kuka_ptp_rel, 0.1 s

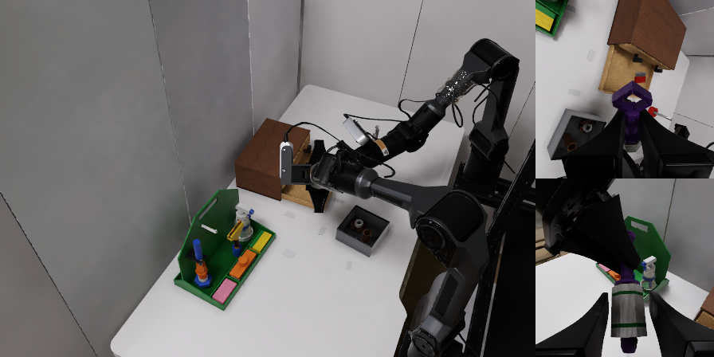R joints 45 100 -45 -6 -34 2, 329 37 215, 63 72 -28, 75 -66 0, 41. L joints -21 94 -68 -39 39 -24, 360 76 233, 35 -57 -75, 32 -68 66, 13. Camera 95 842 1046, 32 -63 -71, -89 -45 0

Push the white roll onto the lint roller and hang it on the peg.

R: PTP_REL {A1 0.02, A2 0.03, A3 -0.05, A4 0.10, A5 0.01, A6 -0.14}
R: GRIP(50.3)
L: PTP_REL {A1 -0.03, A2 0.06, A3 0.06, A4 -0.07, A5 -0.10, A6 0.07}
L: GRIP(0.0)
